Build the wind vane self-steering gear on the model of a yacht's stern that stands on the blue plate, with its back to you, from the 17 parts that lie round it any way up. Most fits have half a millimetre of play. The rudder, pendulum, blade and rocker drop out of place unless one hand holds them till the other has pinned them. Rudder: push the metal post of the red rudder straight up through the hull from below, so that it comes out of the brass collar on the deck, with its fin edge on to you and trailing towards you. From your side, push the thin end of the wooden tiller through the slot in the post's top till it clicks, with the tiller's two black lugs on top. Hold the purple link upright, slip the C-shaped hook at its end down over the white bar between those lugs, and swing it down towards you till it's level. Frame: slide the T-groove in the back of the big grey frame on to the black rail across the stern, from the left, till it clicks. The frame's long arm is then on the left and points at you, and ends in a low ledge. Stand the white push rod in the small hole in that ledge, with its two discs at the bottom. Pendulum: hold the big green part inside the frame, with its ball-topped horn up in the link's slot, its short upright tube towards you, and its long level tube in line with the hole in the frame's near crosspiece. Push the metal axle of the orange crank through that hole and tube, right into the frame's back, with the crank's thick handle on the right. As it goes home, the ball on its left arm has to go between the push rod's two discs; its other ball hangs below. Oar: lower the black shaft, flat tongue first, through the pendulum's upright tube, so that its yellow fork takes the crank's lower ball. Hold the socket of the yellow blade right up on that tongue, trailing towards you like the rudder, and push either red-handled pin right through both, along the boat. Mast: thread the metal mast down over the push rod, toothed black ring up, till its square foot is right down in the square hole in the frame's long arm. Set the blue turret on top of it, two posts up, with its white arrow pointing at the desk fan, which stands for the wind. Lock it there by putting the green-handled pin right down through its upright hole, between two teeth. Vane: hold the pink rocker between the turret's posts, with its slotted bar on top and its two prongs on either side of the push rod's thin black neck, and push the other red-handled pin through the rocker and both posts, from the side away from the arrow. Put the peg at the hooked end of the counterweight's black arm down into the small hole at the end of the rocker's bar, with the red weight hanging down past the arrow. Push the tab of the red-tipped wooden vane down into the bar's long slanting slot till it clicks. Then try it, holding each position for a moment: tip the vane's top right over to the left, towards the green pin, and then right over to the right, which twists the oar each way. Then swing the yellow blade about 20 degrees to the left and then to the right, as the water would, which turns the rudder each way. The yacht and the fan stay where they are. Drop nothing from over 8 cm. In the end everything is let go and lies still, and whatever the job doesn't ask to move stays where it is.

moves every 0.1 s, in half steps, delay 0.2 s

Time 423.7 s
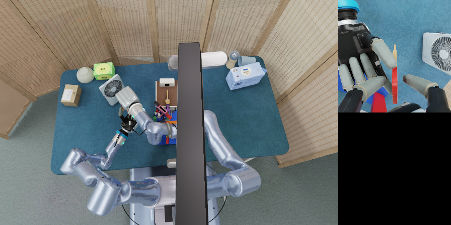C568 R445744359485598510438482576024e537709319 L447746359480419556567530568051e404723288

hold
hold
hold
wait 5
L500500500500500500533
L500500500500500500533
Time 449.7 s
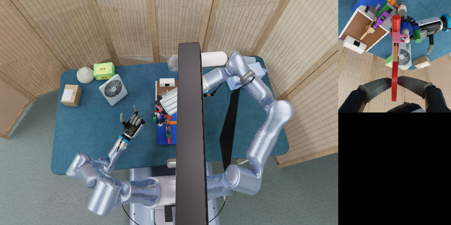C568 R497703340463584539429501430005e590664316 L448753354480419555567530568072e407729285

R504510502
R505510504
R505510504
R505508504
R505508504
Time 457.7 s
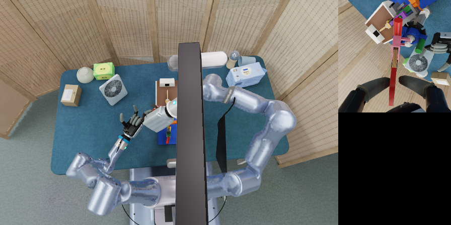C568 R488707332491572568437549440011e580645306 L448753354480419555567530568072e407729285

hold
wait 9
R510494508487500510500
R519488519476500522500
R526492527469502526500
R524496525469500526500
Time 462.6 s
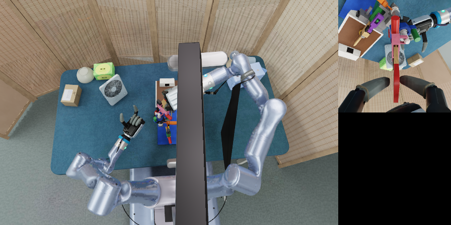C568 R499705343454584529430486430013e590673320 L448753354480419555567530568073e407729285

R488496488517502485500
R500488488509502492500
R509474488
R517460485
R521450478
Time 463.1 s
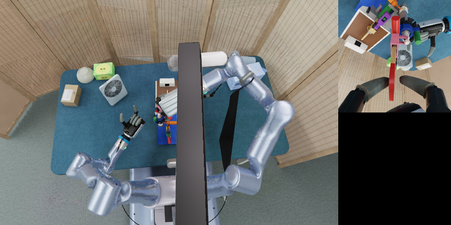C568 R497703339465584540429504430013e590662315 L448753354480419555567530568073e407729285

R525440471
R528434469
R519458481
R507484496
R503498501
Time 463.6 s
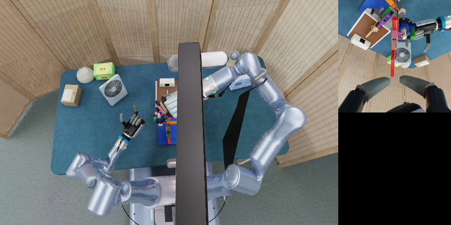C568 R502690333464584540429504430013e594656309 L448753354480419555567530568073e408730285

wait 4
R514512477496504498500 L509516488509502511500
R529524455493508497500 L519530477516502523500
R525520464493506497500 L519528477510502517500
R517534478488514496500 L515522482511500519500
R515554479481522493500 L515522482518500526500
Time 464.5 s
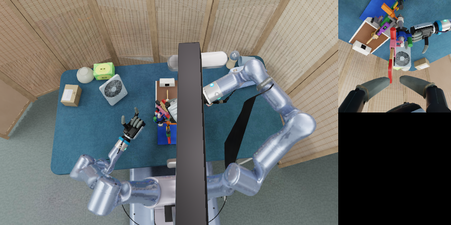C568 R506692328467586539427503431013e599654303 L450757352488414550565531569073e410734283

R513542483486516492500 L512516488510502517500
R510538489482518494500 L513512487513502518500
R511548487477524493500 L514516484518502526500
R515558486474528492500 L519512481520502530500
R513554490474530492500 L521504478520502530500
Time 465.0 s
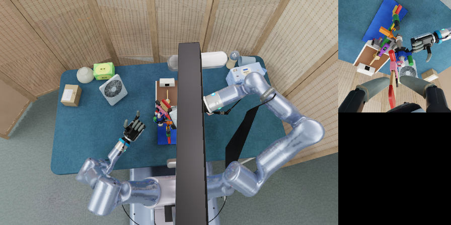C568 R509703323477593530418498443013e603652297 L453761349506408538559534573073e415738281

R511554491473530493500 L520502479520500530500
R509552492474528495500 L517504482519500531500
R509550495472528496500 L514506484519502531495
R507550496473528498500 L514506484519502531495
R506550494473528498500 L515508486520502532490
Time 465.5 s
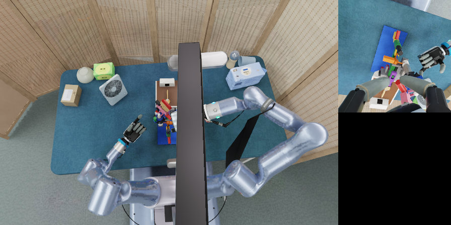C568 R511715320487598513407492464013e606652293 L458762344530407522550535579073e416740280

R506550494471528499500 L512512488519502531492
R507550496471528502496 L510516489519502531487
R505550497471528502500 L512516488520502532491
R504548495471526502500 L511518491520502532484
R504548495472526503500 L509520492519502531488
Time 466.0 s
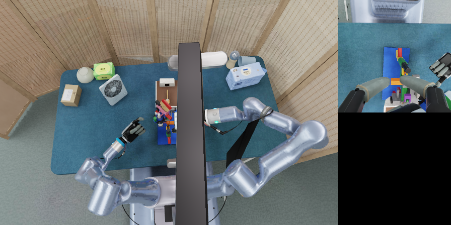C568 R513729319489599490401488494013e610657293 L462766340558419503540532586057e414737281

R502550496472528503500 L508524493519502531482
R502550496471528506500 L506524494519502531487
R502550499471526506500 L506528494520500532483
R502550499469526507500e519556505 L503528493519500531488
R502550499472526508495 L503530493519502531490
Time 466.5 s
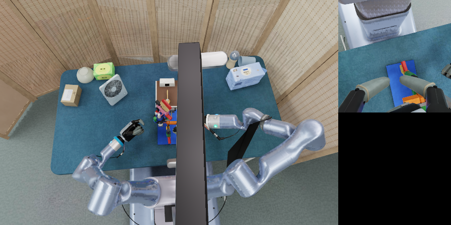C568 R514741318481593470403487521013e615668295 L465771338579440489532526591024e412735282

R503552501471528510495 L502532496519502531495
R501554502471528510500 L506528494519502531495
R499556503471528510500 L508524490519502531500
R498556504472526512496 L508518490519500531500
R498558504472526515500 L511516491519500531500
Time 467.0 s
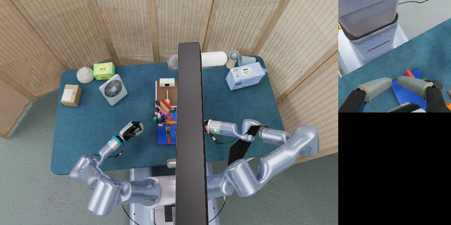C568 R515753319467583456411488543007e620683294 L466779336592465480527518595000e410733283

R499560505472526515500 L511514491518500529500
R499560505472526515500 L513516490518500529500
R495564508474526516500 L517518490518500529500
R495568510475524517500 L521520488518500529500
R493570511475522517500e478570490 L531520486516500526500e486492488
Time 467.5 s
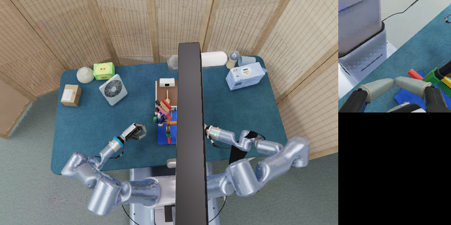C568 R515769321445565447426492567000e621705288 L470785332597500475525506597000e404726285

R494570513477522516500 L541520487514500522500e491500485
R494548509484516512500 L533514489509500515500
R490548511488512512500 L513504494
R489550516488512512500
R490554515489510509500
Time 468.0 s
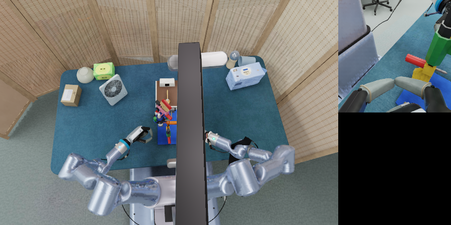C568 R515785324428547449440497580000e616721284 L478789329594523476525498597000e402724283

R488540512492508510500
R482526509496504505500
R475514506
R474508507499502503500
R481508507
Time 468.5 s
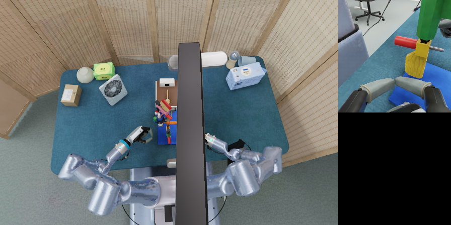C568 R512795327422539451447500584000e609730286 L478789329595523476524498597000e402725283

R483508503
R486506504
R484506505
R485506507498500501500
R489504505
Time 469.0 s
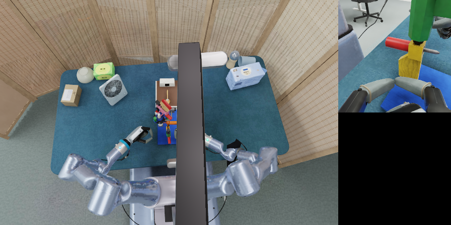C568 R508797328421538452447499585000e606733286 L478789329595523477524498597000e402724283

R494502501
hold
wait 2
R481504500
R465508500
R457506498
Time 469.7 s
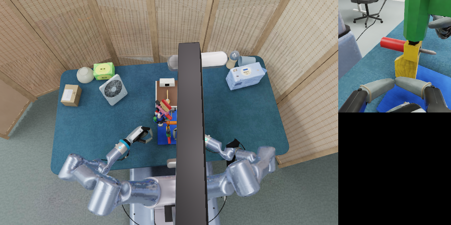C568 R506798329421537451447500585000e604734287 L478789329595523477524498597000e402724283

R457504498
R461500498
R462498500
R477496500
R478496499
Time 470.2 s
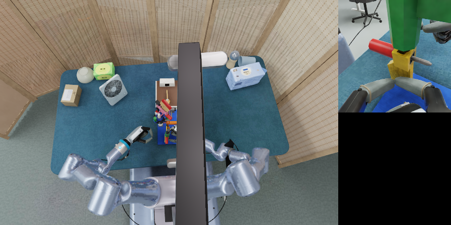C568 R497799329421538451447500585000e599739286 L478789329595523477524498597000e402724283

R478496499
R477494497
R482494497
R485496498
R485496498
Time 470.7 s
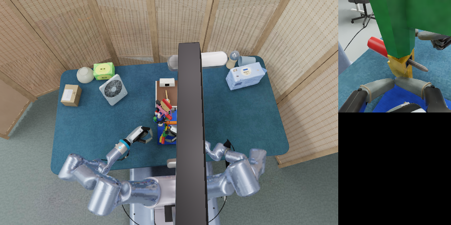C568 R492799329421538451447500585000e596741286 L478789329595523477524498597000e402724283

R488496500
R488494500
R486494499
R489494497
R495498499
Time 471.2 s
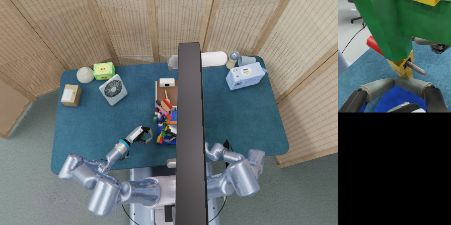C568 R489798329421538451447500585000e595742285 L478789329595523477524498597000e402725283

hold
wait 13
R522502501 L517514501
R540506501 L536526502
R553512503 L549526500
R554508500 L549522500
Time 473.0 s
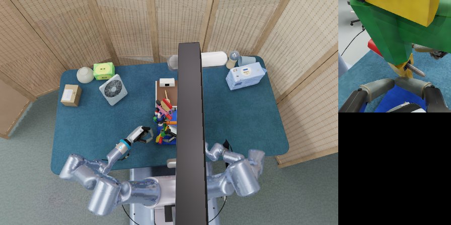C568 R488797329420536451448500585000e595742285 L478790329595523477524498597000e402725283

R551504499 L548518501
R551502499 L549516500
R551500499 L548510501
R548498499 L547508500
R546494498 L545506501
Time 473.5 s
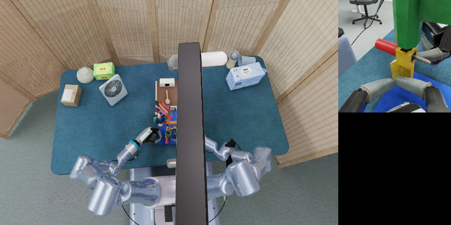C568 R502798329421536451448500585000e602736287 L491796329594523477524498597000e410733283

R543490497 L545504501
R538488498 L542500500
R537488499 L541498498
R534488498 L538496500
R530490496 L532494499
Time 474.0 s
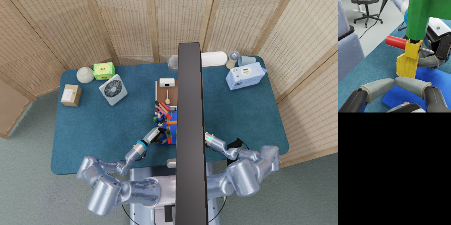C568 R511795330421537451448499585000e608731287 L501798330594523477524498597000e414736284

R520492495 L523494500
R517494497 L521496499
R514494496 L518496499
R514494496 L518496499
R512496497 L514496501
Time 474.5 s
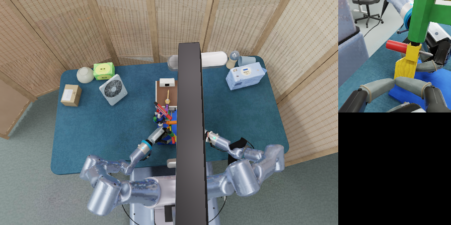C568 R517792330421537451448499585000e611727287 L507797330595523477524498597000e417738284

R512496497 L516496500
R514496496 L518494499
R511496495 L515494498
R507500496 L508496498
R502502496 L503498498
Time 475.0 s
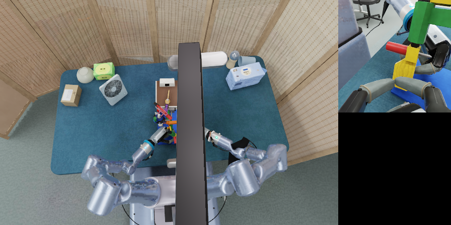C568 R519790330421537451448499585000e612725287 L509796330594523477524498597000e418738284

R502502496
R502502496
R502502496
hold
hold
hold
